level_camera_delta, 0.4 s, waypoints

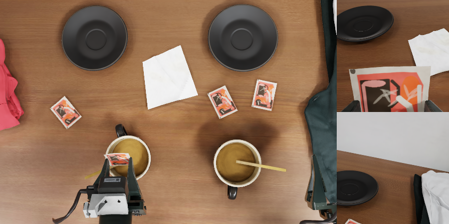R 252 523 -28, -13 9 99, 98 -16 15, 91. L -132 587 -42, -4 35 93, 100 4 3, 43. Camera 718, -6 99 10, 100 6 0

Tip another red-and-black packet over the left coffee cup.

R500500500500500500500 L499494500503497496485
